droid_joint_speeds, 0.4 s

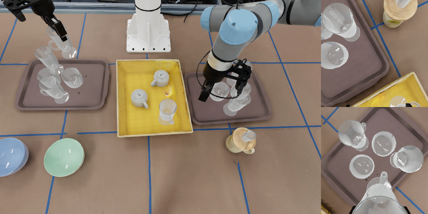R joints 30 -102 149 -95 108 116, 247 -368 246, 0 -1 -100, -74 -68 0, 73. L joints -47 -127 -104 -75 -120 -117, 513 214 213, 0 0 -100, 89 -45 -1, 87. Camera 852 -8 809, -42 7 -91, 5 100 5

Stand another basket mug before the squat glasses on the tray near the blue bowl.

[0.00, 0.00, 0.00, 0.00, 0.00, 0.00, 0.62, 0.13, -0.38, 0.46, -0.15, 0.07, -0.10, 0.00]
